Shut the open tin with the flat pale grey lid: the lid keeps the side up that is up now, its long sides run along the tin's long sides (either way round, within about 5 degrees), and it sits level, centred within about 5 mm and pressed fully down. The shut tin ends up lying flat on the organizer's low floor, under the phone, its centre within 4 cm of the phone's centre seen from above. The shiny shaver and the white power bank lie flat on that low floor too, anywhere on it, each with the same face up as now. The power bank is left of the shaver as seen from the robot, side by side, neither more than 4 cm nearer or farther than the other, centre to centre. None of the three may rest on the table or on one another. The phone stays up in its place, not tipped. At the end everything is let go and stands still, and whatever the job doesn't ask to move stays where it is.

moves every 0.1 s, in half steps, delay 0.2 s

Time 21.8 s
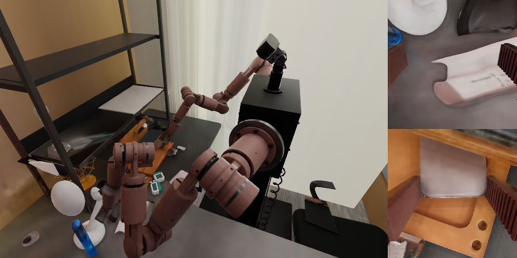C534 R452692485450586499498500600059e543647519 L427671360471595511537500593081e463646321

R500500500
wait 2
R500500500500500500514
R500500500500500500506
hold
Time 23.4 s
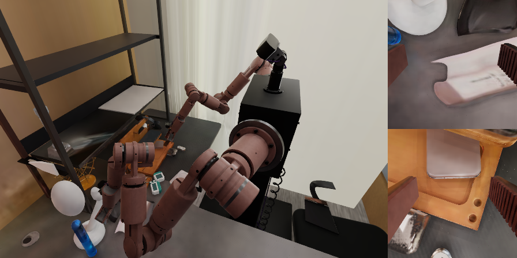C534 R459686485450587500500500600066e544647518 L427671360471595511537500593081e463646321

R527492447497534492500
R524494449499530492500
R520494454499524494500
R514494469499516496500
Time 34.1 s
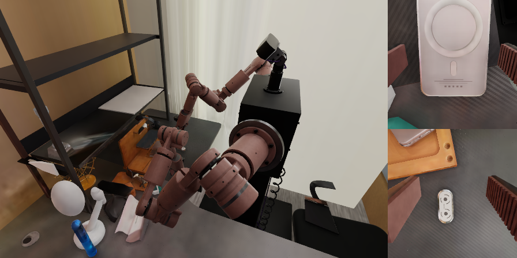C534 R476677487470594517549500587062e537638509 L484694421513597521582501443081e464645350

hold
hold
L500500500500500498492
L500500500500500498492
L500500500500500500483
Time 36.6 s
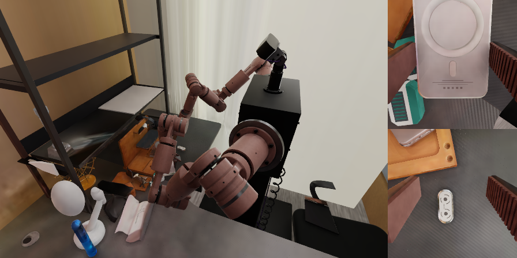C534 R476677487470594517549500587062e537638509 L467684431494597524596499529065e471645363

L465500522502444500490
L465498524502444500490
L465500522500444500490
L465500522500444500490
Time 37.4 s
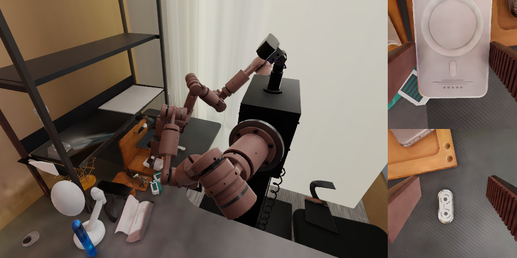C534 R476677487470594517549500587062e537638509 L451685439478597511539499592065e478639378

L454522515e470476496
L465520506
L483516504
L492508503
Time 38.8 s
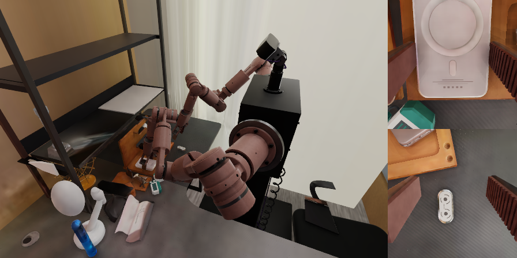C534 R476677487470594517549500587062e537638509 L440691444476597509531499595065e474634379

L500504500
L500504500e490492499
L500504500e490492499
L500500500
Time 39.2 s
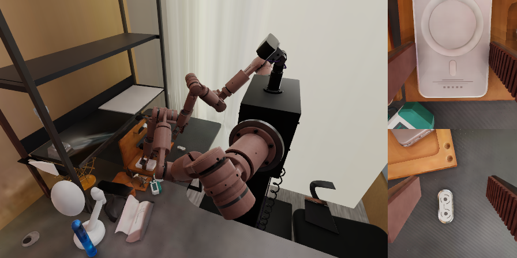C534 R476677487470594517549500587062e537638509 L440691444477597509531499595065e474634379

L500500500
hold
hold
L500500500500500500514
L500500500500500500512
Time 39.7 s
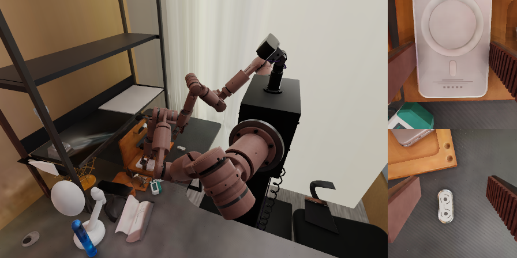C534 R476677487470594517549500587062e537638509 L440692444476597509532499595065e473634378

L500500500500500500509
hold
hold
hold
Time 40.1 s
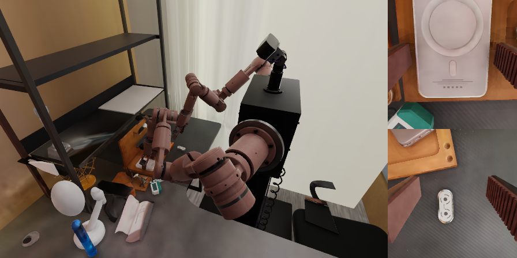C534 R476677487470594517549500587062e537638509 L440692444476597509532499595076e473634378

hold
L504484497
L511470495
L521448494
L529430491
L529432493
L529438495
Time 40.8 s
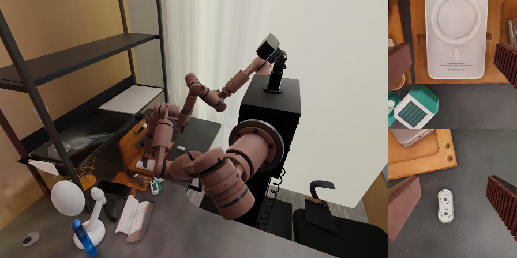C534 R476677487470594517549500587062e537638509 L443683442476597508532500595076e473632380

L523456497
L514472500e491482505
L506486499e490486501
L498494500
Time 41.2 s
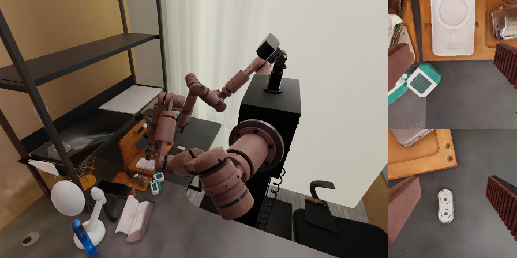C534 R476677487470594517549500587062e537638509 L448672441476597508532500595076e474629383

hold
hold
hold
hold
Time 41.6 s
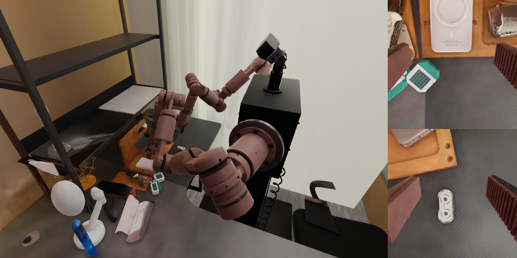C534 R476677487470594517549500587062e537638509 L450670441477597509532499595076e473628383

hold
hold
hold
hold
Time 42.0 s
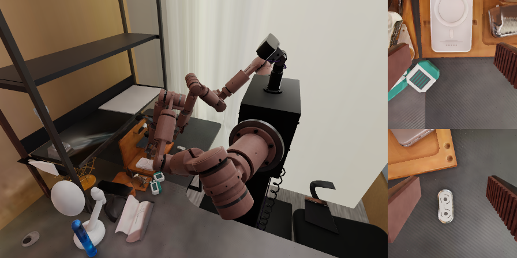C534 R476677487470594517549500587062e537638509 L450670441477597509532499595076e473628383

hold
hold
hold
hold
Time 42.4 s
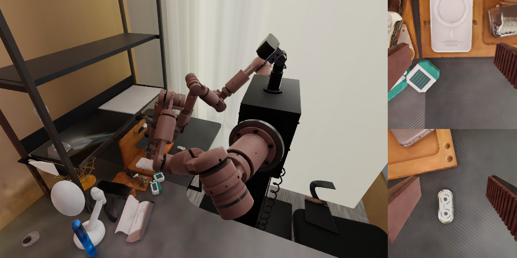C534 R476677487470594517549500587062e537638509 L450670441477597509532499595076e473628383

done
